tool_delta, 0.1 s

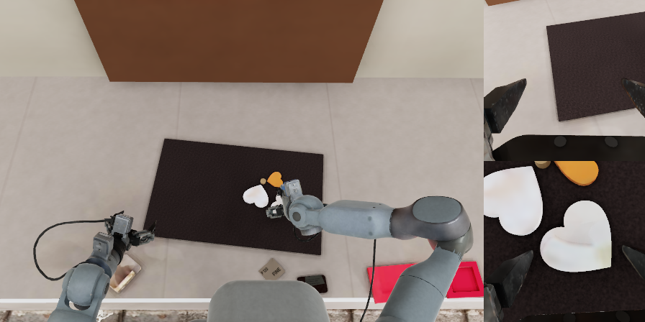R 144 1332 530, -12 91 41, 96 0 28, 97. L -300 1162 433, 21 58 79, 96 3 -28, 101. Camera 1353, 0 88 47, 100 0 0

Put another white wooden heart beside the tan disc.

R499499502500500499467
